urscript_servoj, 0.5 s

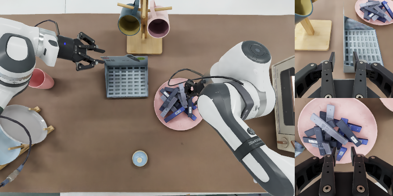R joints 13 12 3 -109 15 111 49, 516 -176 112, -21 21 -96, -61 -79 -4, 31. L joints 0 29 -12 -90 -50 114 106, 682 170 145, -1 -77 -64, -100 0 1, 40. Camera 439 -1 854, 12 0 -99, -1 -100 0
servoj([0.2350, 0.2021, 0.0560, -1.9061, 0.2702, 1.9451, 0.8583]) # right
rq_move(164) # right
servoj([-0.0019, 0.5039, -0.2088, -1.5635, -0.8728, 1.9844, 1.8555]) # left
rq_move(140) # left

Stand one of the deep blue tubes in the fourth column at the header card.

servoj([0.3893, 0.1110, 0.0839, -2.0430, -0.0553, 2.0938, 1.4702]) # right
rq_move(165) # right
servoj([-0.0159, 0.5135, -0.2148, -1.5840, -0.8868, 2.0282, 1.8690]) # left
rq_move(255) # left
